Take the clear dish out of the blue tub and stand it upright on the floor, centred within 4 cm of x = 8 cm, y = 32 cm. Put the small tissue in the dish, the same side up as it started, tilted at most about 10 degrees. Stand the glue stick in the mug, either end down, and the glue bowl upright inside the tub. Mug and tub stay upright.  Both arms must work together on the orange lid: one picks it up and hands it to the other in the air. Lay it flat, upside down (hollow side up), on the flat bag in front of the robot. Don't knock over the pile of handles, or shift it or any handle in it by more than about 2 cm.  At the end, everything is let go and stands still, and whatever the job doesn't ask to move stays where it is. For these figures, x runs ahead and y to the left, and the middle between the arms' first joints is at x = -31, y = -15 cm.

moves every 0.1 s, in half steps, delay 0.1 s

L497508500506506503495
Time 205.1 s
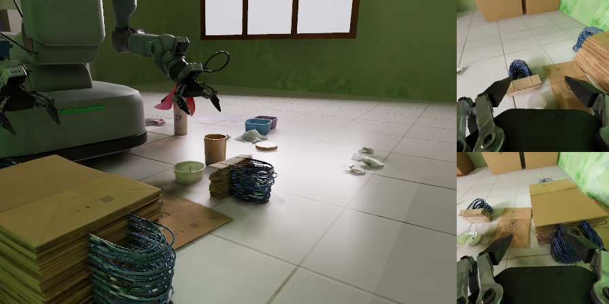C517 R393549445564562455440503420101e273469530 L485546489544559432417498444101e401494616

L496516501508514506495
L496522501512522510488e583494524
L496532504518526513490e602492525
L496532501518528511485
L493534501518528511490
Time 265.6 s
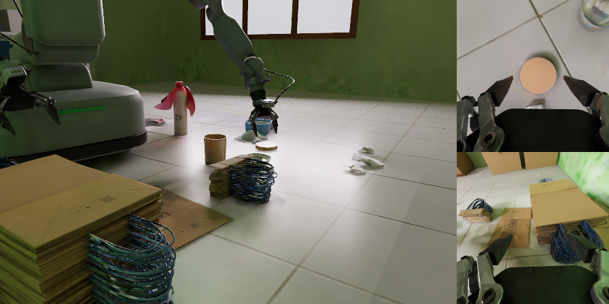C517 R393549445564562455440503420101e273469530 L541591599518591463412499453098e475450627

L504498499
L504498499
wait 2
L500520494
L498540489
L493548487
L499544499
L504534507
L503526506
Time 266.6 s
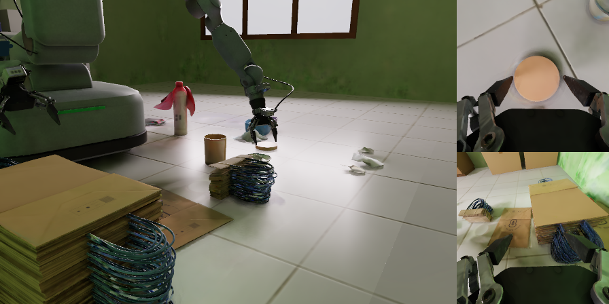C517 R393549445564562455440503420101e273469530 L541602597519591463412499453098e474459622

L503514503500500500481
L501506501500500500481
L501500501500500500486
L499502499500502500489
L499502499500502500489
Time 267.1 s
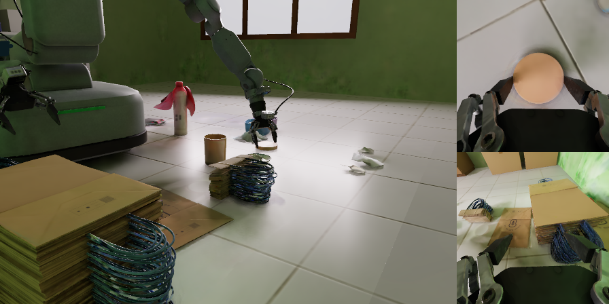C517 R393549445564562455440503420101e273469530 L542603598519591463412499453091e473462620

L497502497500500500489
L496500498
L496502498
L499474501
L499446501
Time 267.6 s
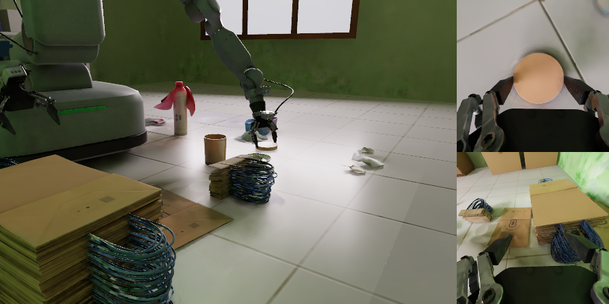C517 R393549445564562455440503420101e273469530 L541602598519591463412499453091e474459621

L503434500
L495444491
L492472488
L496492493
L496500496
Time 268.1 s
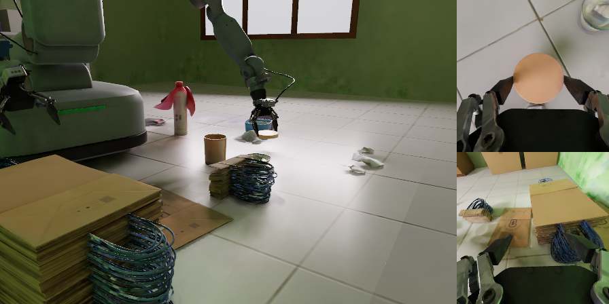C517 R393549445564562455440503420101e273469530 L542591598519591463412499453091e475448627

hold
hold
hold
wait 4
R507500504501496499500 L488490484496500507490
R514498512502494496500 L474480469490498515490
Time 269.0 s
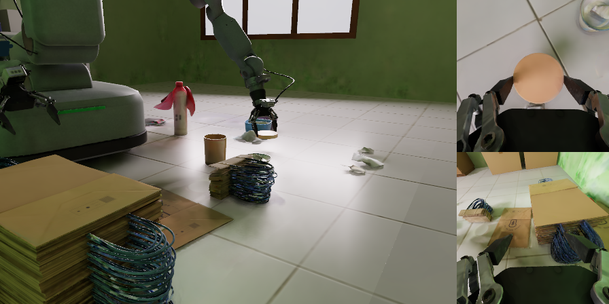C517 R394549445565562455441504419101e273469529 L540590597517591462412497452091e475447628

R518498513503492494500 L466472455485496519490
R521500516504490496500e487502468 L464470449485496522490
R522498515503488494500e489502464 L461470446485496522490
R523498516504488493500 L464468446484496521490
R523500519504488493500 L461468446484496521490
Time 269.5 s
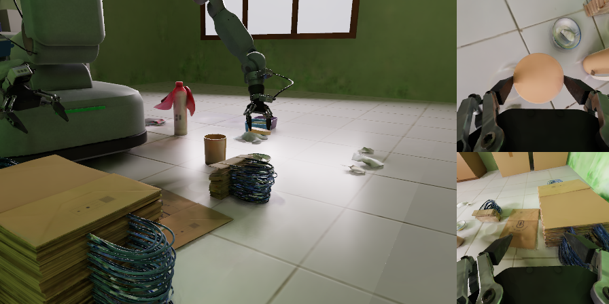C517 R399548449571560463448509415101e271470524 L531583586503588452417476450091e476444628

R526498519504486493500 L462468448484496521490
R529498522504486493500 L462468448484496521490
R529496519504486493500 L464468449485496522490
R530498524506486492500 L462468448485496522490
R529498522506486492500 L464468446484496521490
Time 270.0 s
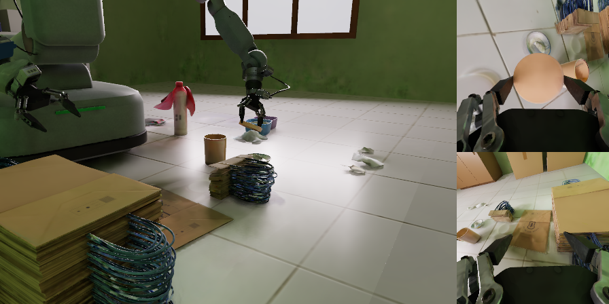C517 R406547455579556474459516410101e271472519 L521574574488579440426453452091e476443629

R532498525506484492500 L461468446484496521490
R533498524504484493500 L462468448484496521490
R533498524506484492500 L458470446484496523490
R535498525507482490500 L459470448484496523490e491518503
R533498524505482490500 L461470446482496522490e490520501
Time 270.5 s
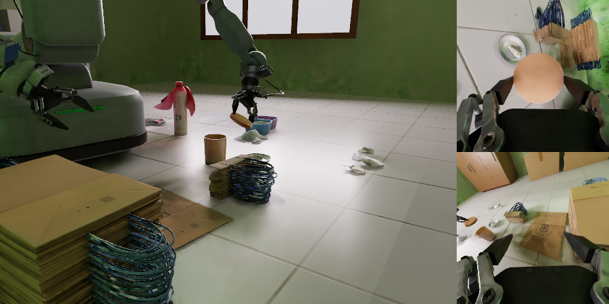C517 R416546463586550491476525406101e273476511 L510564560475565428442431458091e476445628

R533498524505484490500 L459472448484494521490
R534498528506484492500 L457474448485494522490
R536498527506482492500 L455474446484496523490
R536498527507482490500 L455476446482496522490
R535500525507482490500 L458476446482496522490
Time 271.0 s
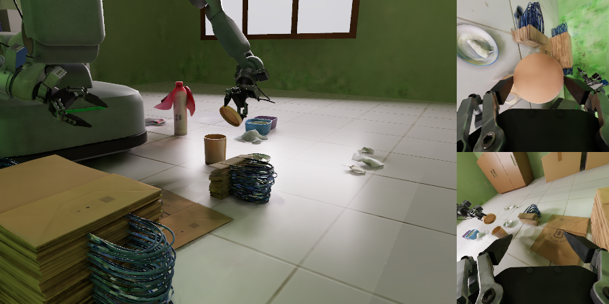C517 R425545470590543506492531405101e277481504 L502557548468550419458416465091e475449628

R535500525507482490500 L457476448484496523490
R536498524505482490500 L458476446485496522490
R535498525505482490500 L457476448484496521490
R536498527507482490500 L455478446482496522490
R535500525507484490500 L454480447484496523490
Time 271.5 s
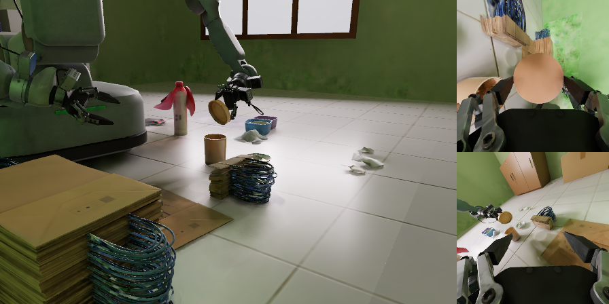C517 R435543478591533526513537408101e285488495 L490550534464528411479405478091e473455626

R537498525506484492500 L457480448485496522490
R536498527506484492500 L455478449485496522490
R536496524507484490500 L454478447484496523490
R535500525507484490500 L454478447484496523490
R533500524506484492500 L457478448484494523490
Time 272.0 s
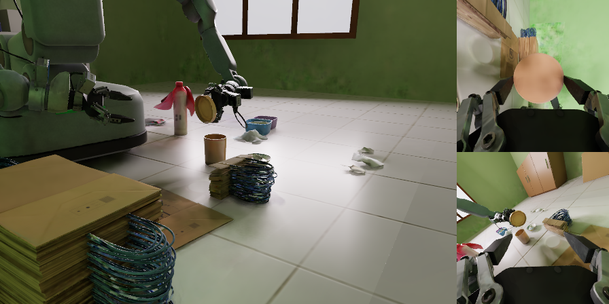C517 R444542486588523541530541414101e295494489 L480545521464508407500400491091e470464623

R533498524506484492500 L458480452484496521490
R533498521506486492500 L461482455485496519490
R532498522506486492500 L467482459488496517490
R529498522506486492500 L467484465490498515490e498518483
R529498519504488493500 L471486466490498515490e499516482
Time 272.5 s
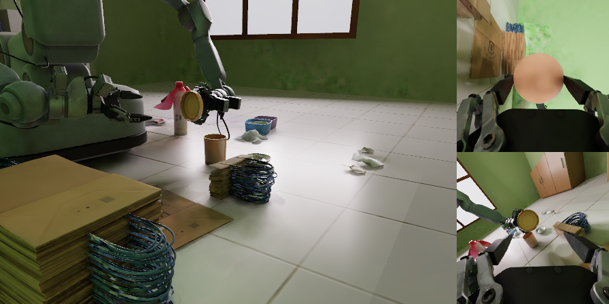C517 R452540492583513554544542421101e306499485 L472540510468491406517401503091e466471620

R528500518504488493500 L471488469491498514490
R526498519504488493500 L477488472491498511490
R523500516504490496500 L480490478493498510490
R515500510503494497500 L486494485496500507490
R512500508503494497500 L488496490497500506490
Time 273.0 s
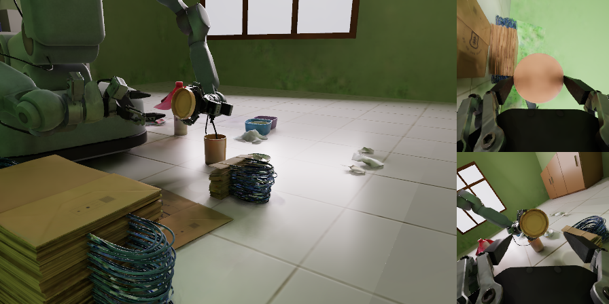C517 R457540497579508561553542426101e315502482 L468537504471483406525404510091e465475617

R511500509503494497500 L489494488496498504490
R514498509502494496500 L488494487496498504490e508504488
R510498507e513498482 L492496491e512498486
R510500507503496497500e513498479 L490496493498502504490
R508502509503494497500 L493494490496500504490
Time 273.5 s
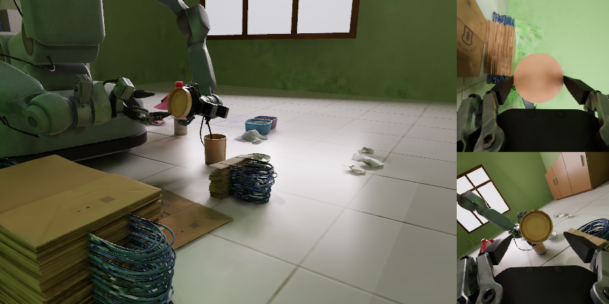C517 R460539499576504565558542430101e321502479 L466536502473480406529405512091e465476615

R510502507501494499500 L489494488496500504490
R508498506 L493498493
hold
hold
hold
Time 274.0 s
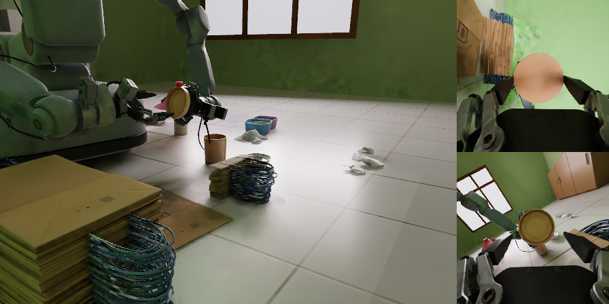C517 R461539500574503567560542432101e324502478 L465536501473477406531406514091e465476614

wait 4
R514500509
R525500518
R525500518
R518502513
R515502510
R515500510e506496486
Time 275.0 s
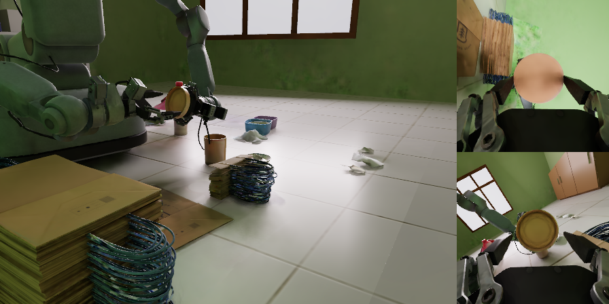C517 R466539504574503567560542432101e327503478 L465536501473477406531406514091e465477614

R510502507e504496480
R504506504
R507506504
R511502506
R512498508
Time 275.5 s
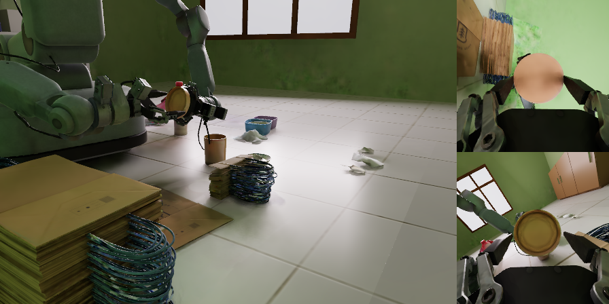C517 R469539507574503567560542432101e328503477 L465536501473477406531406514091e465477614

R506500503500502500478e502496487
R501502499500502500478e499496487
R496504498499500501484
R497504497499500501488
R497504497499500501488
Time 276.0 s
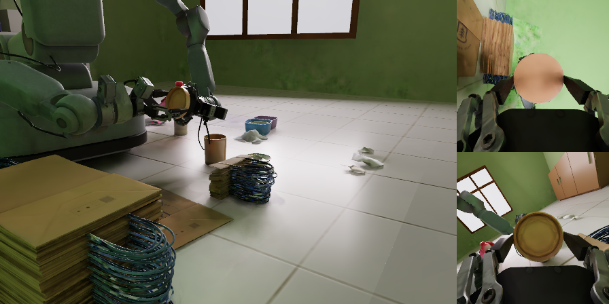C517 R470539508574502567560542432092e329503476 L465536501473477406531406514091e465477614

R497504497500500500488
R497504497
R500504497
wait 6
L500498500500500500514
L500500500500500500511
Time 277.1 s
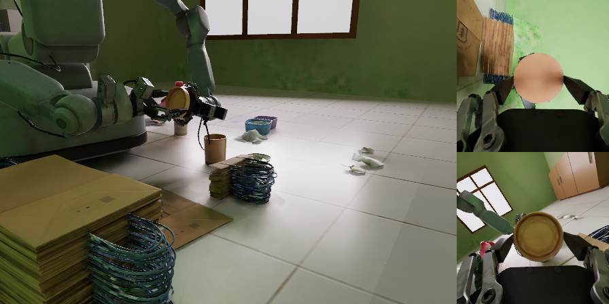C517 R470539507574502567560542432092e329503476 L465536501473477406531406514092e465477614

L500500500500500500508
hold
hold
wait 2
R486494483499500501490 L507506513
R472492464496498501490 L513510523
